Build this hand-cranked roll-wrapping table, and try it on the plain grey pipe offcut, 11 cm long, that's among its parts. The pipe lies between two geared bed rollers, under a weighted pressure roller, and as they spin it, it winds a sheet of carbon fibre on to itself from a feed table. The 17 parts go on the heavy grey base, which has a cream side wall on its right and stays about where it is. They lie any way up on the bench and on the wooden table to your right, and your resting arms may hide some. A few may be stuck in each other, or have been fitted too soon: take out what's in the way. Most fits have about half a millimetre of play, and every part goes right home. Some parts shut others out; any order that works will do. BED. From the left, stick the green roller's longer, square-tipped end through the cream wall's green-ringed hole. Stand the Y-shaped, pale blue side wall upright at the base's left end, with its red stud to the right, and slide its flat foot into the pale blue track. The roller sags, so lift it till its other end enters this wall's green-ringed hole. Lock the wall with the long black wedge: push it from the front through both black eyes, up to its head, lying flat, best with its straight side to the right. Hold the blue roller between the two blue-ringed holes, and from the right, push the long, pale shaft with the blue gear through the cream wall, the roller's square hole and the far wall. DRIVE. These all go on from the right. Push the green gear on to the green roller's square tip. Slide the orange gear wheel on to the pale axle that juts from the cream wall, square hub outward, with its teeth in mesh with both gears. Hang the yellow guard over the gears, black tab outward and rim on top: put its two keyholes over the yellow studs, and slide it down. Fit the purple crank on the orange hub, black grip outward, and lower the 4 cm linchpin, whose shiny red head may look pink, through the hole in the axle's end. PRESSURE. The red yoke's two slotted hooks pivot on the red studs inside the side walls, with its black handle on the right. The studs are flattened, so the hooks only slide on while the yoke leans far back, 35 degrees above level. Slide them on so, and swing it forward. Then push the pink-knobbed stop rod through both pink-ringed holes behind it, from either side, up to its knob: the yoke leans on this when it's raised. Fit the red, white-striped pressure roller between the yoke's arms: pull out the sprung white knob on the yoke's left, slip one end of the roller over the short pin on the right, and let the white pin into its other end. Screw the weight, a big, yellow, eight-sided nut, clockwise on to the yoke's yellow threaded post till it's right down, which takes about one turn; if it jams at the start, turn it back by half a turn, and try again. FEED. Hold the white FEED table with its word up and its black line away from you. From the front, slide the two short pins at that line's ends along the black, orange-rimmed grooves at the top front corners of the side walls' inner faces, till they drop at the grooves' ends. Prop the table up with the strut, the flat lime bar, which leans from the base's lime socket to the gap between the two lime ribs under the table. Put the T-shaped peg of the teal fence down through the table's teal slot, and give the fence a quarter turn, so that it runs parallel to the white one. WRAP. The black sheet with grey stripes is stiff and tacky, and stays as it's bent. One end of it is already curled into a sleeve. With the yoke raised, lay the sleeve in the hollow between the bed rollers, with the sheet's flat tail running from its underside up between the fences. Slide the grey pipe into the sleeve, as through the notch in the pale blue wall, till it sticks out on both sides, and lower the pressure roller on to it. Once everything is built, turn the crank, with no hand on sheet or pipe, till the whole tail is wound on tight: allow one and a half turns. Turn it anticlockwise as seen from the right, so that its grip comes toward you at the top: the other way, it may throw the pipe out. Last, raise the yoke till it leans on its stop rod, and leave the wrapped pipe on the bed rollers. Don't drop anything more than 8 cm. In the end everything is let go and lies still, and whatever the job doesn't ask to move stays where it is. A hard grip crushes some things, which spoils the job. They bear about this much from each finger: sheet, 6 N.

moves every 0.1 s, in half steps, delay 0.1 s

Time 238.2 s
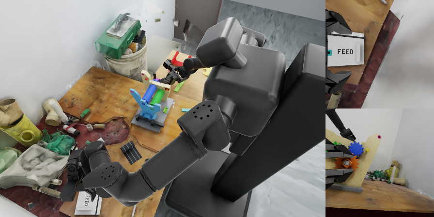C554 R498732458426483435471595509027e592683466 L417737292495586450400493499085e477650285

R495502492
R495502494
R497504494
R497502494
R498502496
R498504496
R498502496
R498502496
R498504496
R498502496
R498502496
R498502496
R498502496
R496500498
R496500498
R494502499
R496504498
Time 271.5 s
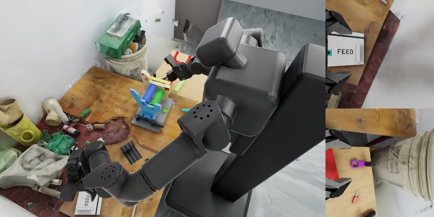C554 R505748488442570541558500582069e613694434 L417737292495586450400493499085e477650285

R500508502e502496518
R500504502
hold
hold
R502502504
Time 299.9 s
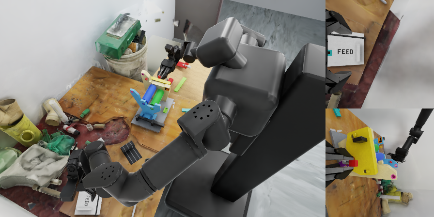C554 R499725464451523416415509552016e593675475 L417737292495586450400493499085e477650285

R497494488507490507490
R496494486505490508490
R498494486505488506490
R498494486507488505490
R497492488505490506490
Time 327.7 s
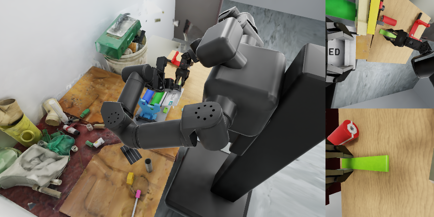C554 R531760479477587458587499450025e600648491 L522708427554577534584455468060e472653336

L496500502
L496500502
L496500502
L496500502
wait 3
L491498505
L485498508
L483498508
L483498508
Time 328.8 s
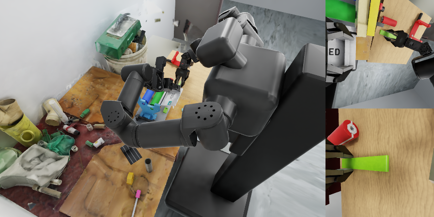C554 R531760479477587458587499450025e600648491 L519709428553578534584456469060e472652336

L491496505
L491496507500500498490
L494498505
L496498504
L498498502
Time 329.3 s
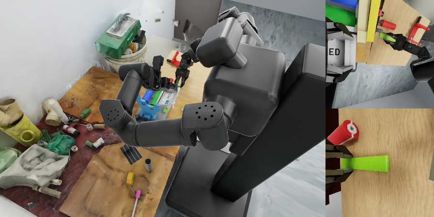C554 R531760479477587458587499450025e600648491 L517709429553577534584456469060e471651337

L498498502
L498498504
L498498504
hold
hold
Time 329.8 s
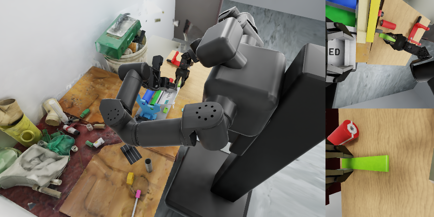C554 R531760479477587458587499450025e600648491 L517709429554577533584455469060e471651337

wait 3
L498502502500498496490
L498508502499498492490
L500508502
L500510500
L500510500
L500512500
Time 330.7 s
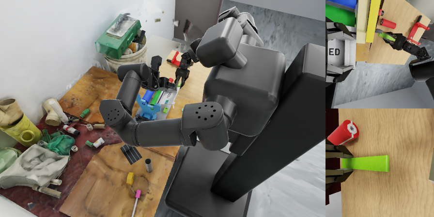C554 R531760479477587458587499450025e600648491 L517709429556575533582452469060e471651337

L500512500
L500508500
L500506500
L500506500
L500506500
L500506500
L500506500
L500506500
L500506500
L500504500
L500504500
L500506500
L500506500
L500504500
L500508500
L500510500
L500508500
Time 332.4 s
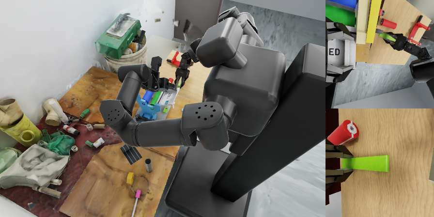C554 R531760479477587458587499450025e601647491 L517710429557575533582452469060e472652337

L500506500
L500506500
L500506500
L500506500
L500506500
L500506500
L500506500
L500506500
L500506500
L500506500
L500506500
L500506500
R502470498498502500490 L500504498
R504440496494504501490 L502502498
R502436498494504501490 L502500498
R505452487484512498490
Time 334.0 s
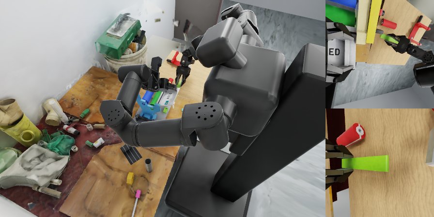C554 R532752478476586456586497448025e604643491 L517711429556576534582452469060e472652337

R510458479471518495490
R516470478467520496490
R518478480469522495490
R520484478469520491490
R517484476467518492490
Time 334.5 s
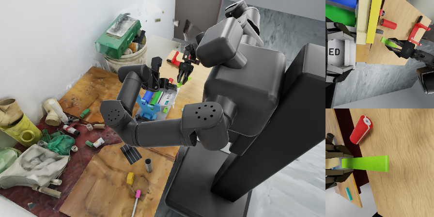C554 R535743472469572438574477437025e607640491 L517711429556576534582452469060e472652337

R513484476467520492490
R513484474467520492490
R509484471467518492490
R507484471469516489490
R505482469466516488490
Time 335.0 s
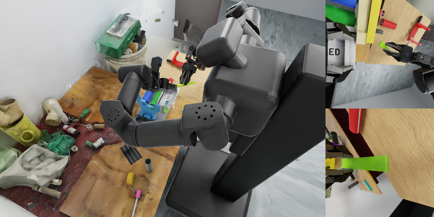C554 R537738465462553425560452436025e608641491 L517710429556575534582452469060e472652337

R502482468466516488490
R502484468466514488490
R502482468466514488490
R503482470466516488490
R502480468465516490490
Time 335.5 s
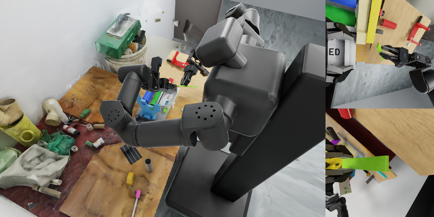C554 R537733458454533418544428447025e608643490 L517710429556575534582452469060e472652337

R502482464465514490490
R502484466466514488490 Le496490502
R502482466466516488490 Le496490502
R502482466464516488490
R502486466464514488490
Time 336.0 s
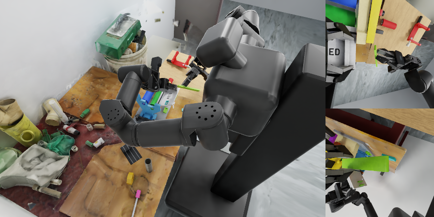C554 R536727451443512418529410467025e608646489 L517710429556575534582452470060e471651337

R500488466465516490490
R498488466465516490490
R500490466464514488490
R498490468464516488490
R498490468467516490490
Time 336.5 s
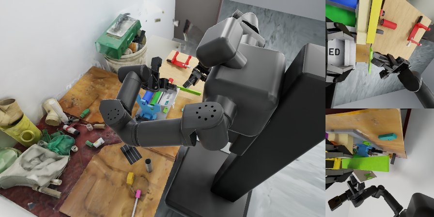C554 R535724444431494428516402493025e608650488 L517711429556576534582452469060e471651337

R498492466467516490490
R496494466464516488490
R496496466464516488490
R496496468465516490490e510530483
R496498468465516490490e512532481
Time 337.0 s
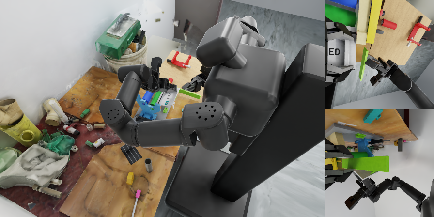C554 R533722437420481443507403521025e609655485 L517711429556576534582452469060e471651337

R495498470465518490490
R493500471465518490490
R492500469465516490490
R492502469465516490490
R493502471465518490490
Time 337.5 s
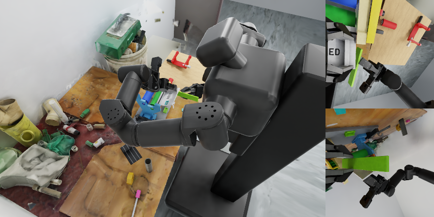C554 R531722431410475465505413549025e610663481 L517711429556575534582452470060e471651337

R492504469465518490490
R492504469464516488490
R493506471464516488490
R491506471467518490490e514534466
R490506469465518490490e518534462
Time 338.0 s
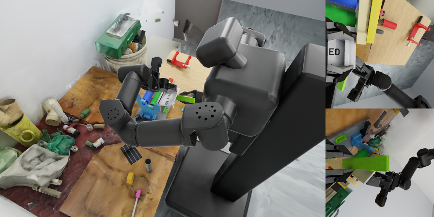C554 R528724425403478488507431572025e611670475 L517711429556575534582452470060e471651337

R491508471465518490490
R491508473467518490490
R489506473465520490490
R489504471465518490490
R489504471465518490490
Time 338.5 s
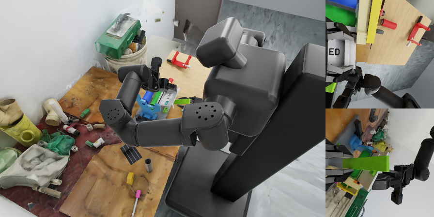C554 R525727419401488510515455588025e614678466 L517711429556575534582452470060e471651337

R489506473467518490490e521526453 Le496490504
R489506473467518492490e522526449 Le496490504
R490510481465520490490
R484512482465520490490
R477518494467516494490
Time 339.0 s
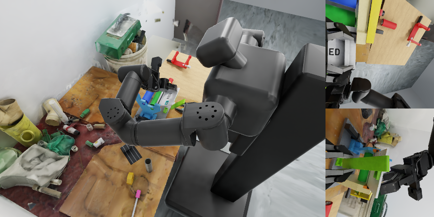C554 R522730414404503529528481594025e616684456 L517710429556575534582452470060e471650337

R474520505472512497490
R479520510482510498490e501514472
R483512508490506501490e503510475
R489514511492504501490
R489512511494504501490
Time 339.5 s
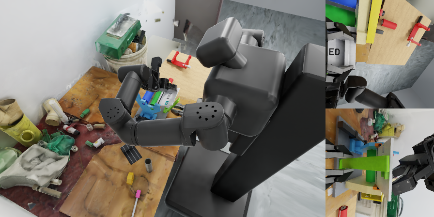C554 R518734416407510535535496594025e615687451 L517710429556575534582452469060e471650337

R491506507
R491504505496502500490
R491506507
R491506507496502500490
R491506507494502501490
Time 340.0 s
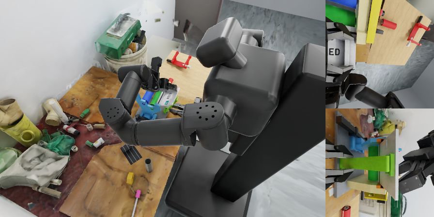C554 R516736418408511536537499593025e614688450 L517710429556575534582452469060e471649337

R492502503
hold
hold
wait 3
R496502500500500498490
R492504501502500496490
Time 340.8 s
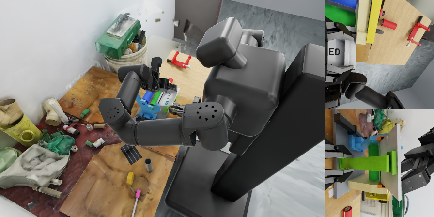C554 R515737418408512537537501593025e613688449 L517710429556575534582452470060e471649337

R490500501
R492500501
R494502501
R494504501
R496504502
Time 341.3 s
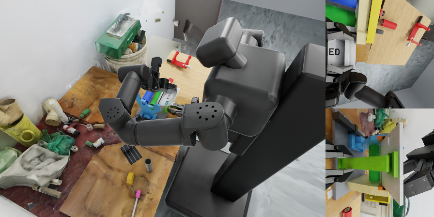C554 R513738418408513537537500593025e613689449 L517710429556575534582452470060e471649337

R496506502
R496510502
R496512502
R498512502
R500512500
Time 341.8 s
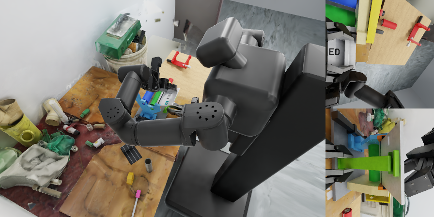C554 R513738419408512537537501593025e612689449 L517710429556575534582452470060e471649337

R500512500
R500512500
R500512500
R500512500
R500512500
R500512500
R500512500
R500512500
R500512500
R500512500
R500512500
R500510498502498498490
R500508496504498502490
R498508498
R498508502
R500508504
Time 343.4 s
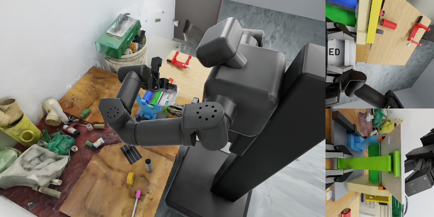C554 R513738419407509537537501593025e612689448 L517710429556575534582452470060e471649337

R502508504
R504508504
R508508501
R508508499
R508504495
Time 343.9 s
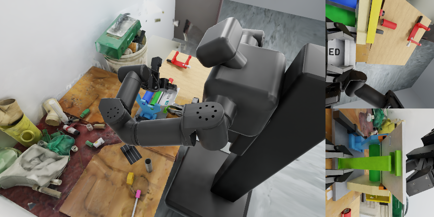C554 R513738419407510536536500593025e612689448 L517710429556575534582452470060e471649337

R503502494
R499504492
R497504494
R494502497
R494502501
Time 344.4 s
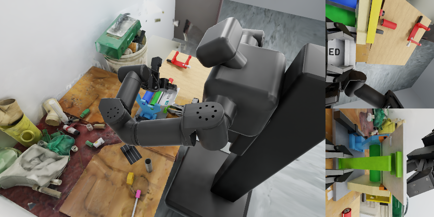C554 R513738419408510537537500593025e612690448 L517710429556575534582452470060e471649337

R496500502
R500500504
R503502508
R502504502
R504506498
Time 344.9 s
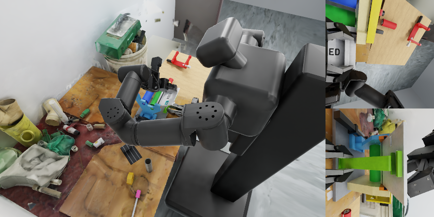C554 R513739419407510536536500593025e612689448 L517710429556575534582452470060e471649337

R502506498
R502506498
R502506498
R502506498
R502506498
R502506498
R502506498
R502506498
R502506498
R502506498
R502506498
R502506498
R502506498
R502506498 L502504500503500510490
R502506498 L504506500506500519490
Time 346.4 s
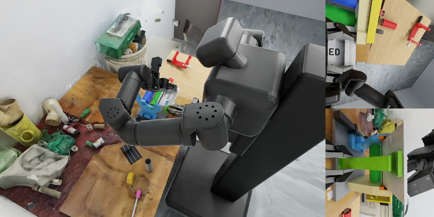C554 R513739419407510536536500593025e612690448 L517711429554577534584455469060e471650337

R502506498 L504506500506500517490
R502506500 L502504500505500511490
R502506500 L502506500505500509490
R502506500 L502506500505500509490
R502506500 L502506500503500510490
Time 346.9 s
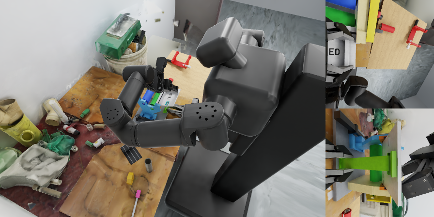C554 R513739419407510536536500593025e612690448 L518712429545581538588466467060e471650336

R500504500 L502506500503500510490
R500504500 L500506500503500506490
R500504500
R500504500
R500504500
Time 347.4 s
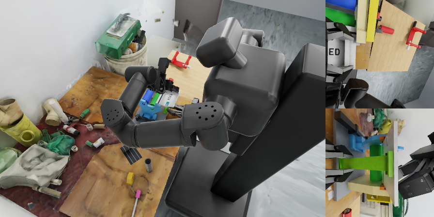C554 R513739419407510536536500593025e612690448 L518713429542582539589471466060e471651335

R500504500
R500504500
R500504500
R500504500
R500504500
R500504500
R500504500
R500504500
R500504500
R500504500500500498514 L500500500500500500514
R500504500500500498510 L500500500500500500512
R500504500500500498508 L500500500500500500510
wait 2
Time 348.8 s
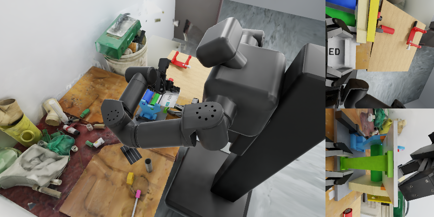C554 R513739419407511536536500593034e612689448 L518713429542582539589470466071e470650334

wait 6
R517498494 L489474487
R533496488500498500500 L477450476
R537498486 L470446479502496502500
R532500494502490498500 L481462488504482498500
R528498499502480496500 L487476491503468494500
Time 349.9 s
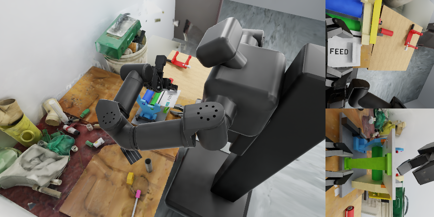C554 R519739416406511533533500594034e615687450 L513703425540581542591471471071e469648329

R523500506504478496500 L495490494503462492500
R517500506502478498500 L500498498503462492500e513546458
R511500509502478498540 L502502498503464490500e518550460
R509500511504478496540 L502502498505464489500
R507498509504478496538 L494500497503462490500
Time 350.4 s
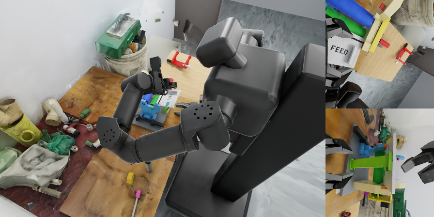C554 R523739417402514513512497599065e617681459 L511702425527577557594465503071e471656319

R509498511504478498519 L491500495503464490500
R509498511502480498509 L481498496503464490500
R507500511502480496500 L477498493501464488500
R507500509504478496500 L465496492500462486500
R507500511504478498500 L459494493500464486500
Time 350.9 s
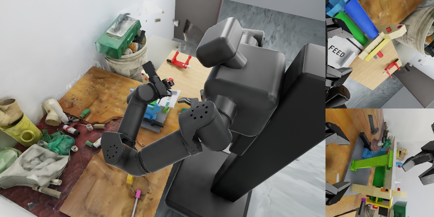C554 R525739419402518493492494599084e617675468 L505701424513574566583456533071e475663310

R507498511502478498500 L455492493500464486500
R510500513504478498500 L457492493501462488500e523526471
R510500513504480498500 L457494491501462488500e525528475
R508502513504480496500 L461494490502464486500
R507502511504478496500 L456494487500464486500
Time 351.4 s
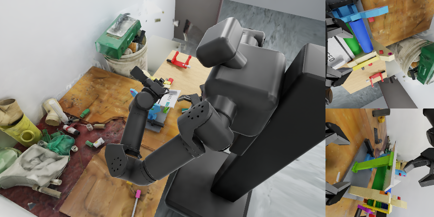C554 R527739421406521474472493596084e616669474 L493698423498573568562447558071e480668303

R508500513504478498500e504480516 L458496485500464486500
R508500513504480498500e503482512 L458496483500464486500
R510502515504480496500 L461500478498464486500
R510500513504478496500 L460500470498464486500
R506500515504480498500 L462502464498464486500
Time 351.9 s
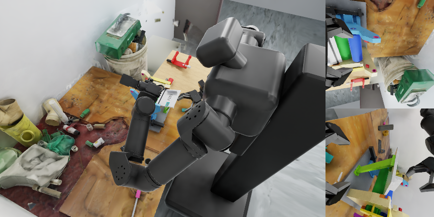C554 R530740423414525455452492587084e615664478 L481697418484574565532442575071e484671298

R506500513504480498500 L463508454496464486500e529520473
R508502513504480498500 L468512445496464486500e531518468
R508502513502482498500 L473516437496468486500
R505502511502484498500 L478518432495474489500
R505500509504486498500 L483518434493476491500
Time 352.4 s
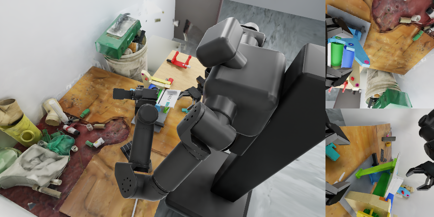C554 R532740425424528441437492577084e614660481 L472700404475579556502443582071e490673289

R503500510504488498500 L486518433495478491500
R505500509502486498500 L486520433495478491500
R505502509502486498500 L484522429493478491500
R503502510502492500500 L493514455495486492500
R503500508502492500500 L491514453497486492500
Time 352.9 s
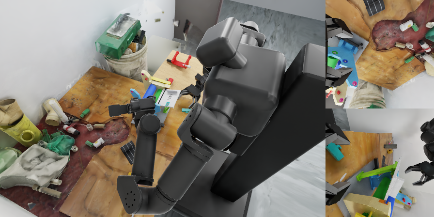C554 R533740426432531434429492570084e612659482 L468704388471583547483447583071e494669278

R505500506502488498500 L487516441495480491500
R503500510502488498500 L484520429493478491500
R503502510502492498500 L493514456497486494500
R503502508502490500500 L493514453495484494500
R505502508502486498500 L493518440493480491500
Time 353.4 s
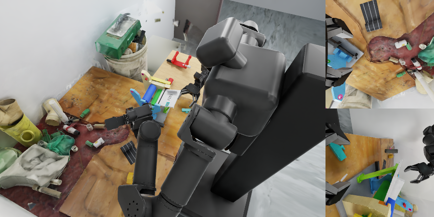C554 R534740427440533427421493561084e611658483 L465707375470587539466452581071e497663270

R503500510502488498500 L492522432493478489500
R503500508502486498500 L496524432491476491500
R507502509504484498500 L498524430491476491500
R503502510504488500500 L503522437491478491500
R503502510502486498500 L503522437491478491500
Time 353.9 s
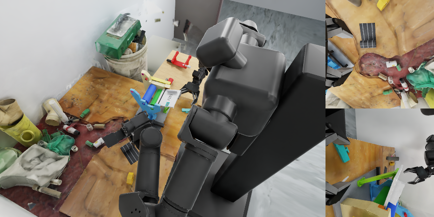C554 R536740429451535420414494551084e609658484 L464713357471592526445461574071e500657264

R505502508502484498500 L507526435491476489500
R501500508502488500500 L505524441491478491500
R503500508502486500500 L510524443489478491500
R505500508502484498500 L515528436487476489500
R501500506502488498500 L514524448489480491500
